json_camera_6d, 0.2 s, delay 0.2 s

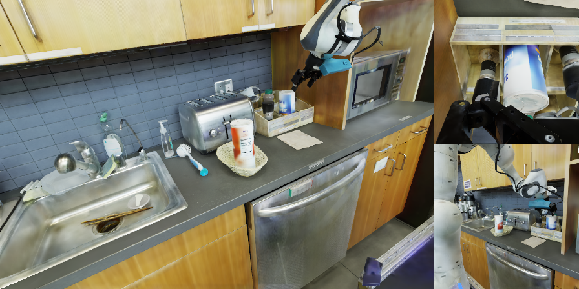R 377 -251 943, -13 59 80, -89 29 -36, 87. Camera 435, -14 -90 -42
{"arm": {"position": [0.377, -0.251, 0.943], "rotation": [0.439, 0.754, -0.488, -0.889, 0.287, -0.356], "gripper": 0.087}}

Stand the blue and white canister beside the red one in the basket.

{"arm": {"position": [0.379, -0.260, 0.941], "rotation": [0.437, 0.781, -0.446, -0.889, 0.301, -0.345], "gripper": 0.087}}
